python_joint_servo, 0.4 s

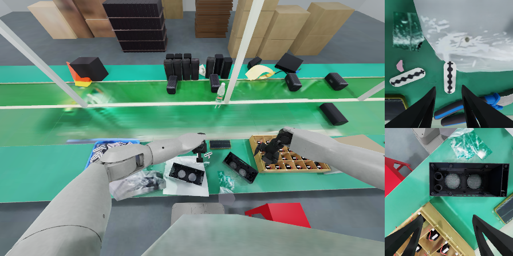R joints -46 -70 82 97 12 26 64, 400 -357 177, -26 22 -94, 64 77 0, 75. L joints 47 23 -91 -72 -52 -28 59, 501 8 34, 1 0 -100, 0 100 0, 40. Torso joints -129. Base. Head 0 58. Camera 161 59 904, 54 0 -84, 0 -100 0
right.servo_j([-0.804, -1.221, 1.432, 1.687, 0.208, 0.446, 1.113])
right.gripper.move(0.075)
left.servo_j([0.821, 0.394, -1.583, -1.250, -0.902, -0.480, 1.022])
left.gripper.move(0.040)
torso.move(-0.129)
base.move(0.000, 0.000, 0.000)
head.move(0.000, 1.007)

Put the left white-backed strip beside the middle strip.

right.gripper.move(0.077)
left.servo_j([0.804, 0.383, -1.581, -1.212, -0.927, -0.505, 0.992])
left.gripper.move(0.042)
